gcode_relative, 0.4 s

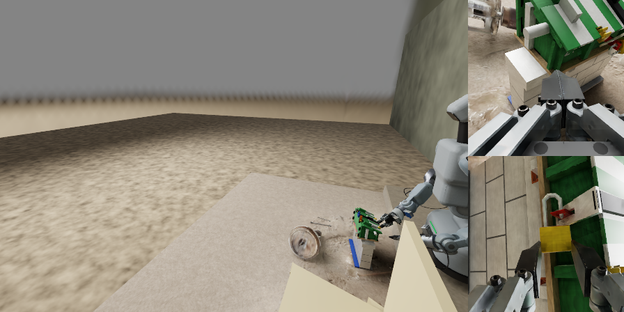R 353 5 241, 68 60 -42, 50 4 87, 29. L 299 211 294, 76 -48 -44, -46 -88 16, 0. Camera 602 1836 1219, 44 -86 -28, -89 -45 0

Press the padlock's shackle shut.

T1 G91 G1 X0.0 Y0.0 Z0.0 A0.0 B0.0 C0.0 S0.0
T2 G91 G1 X10.1 Y-43.8 Z-27.5 A0.9 B8.8 C7.1 S0.0
